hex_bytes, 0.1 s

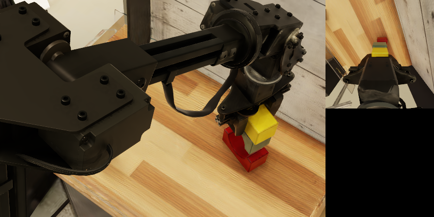R 105 519 316, -1 100 0, 86 1 50, 29. Camera 616, 0 84 53, 100 0 0

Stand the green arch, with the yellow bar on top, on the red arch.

7E480583F80E7FC7FEA32
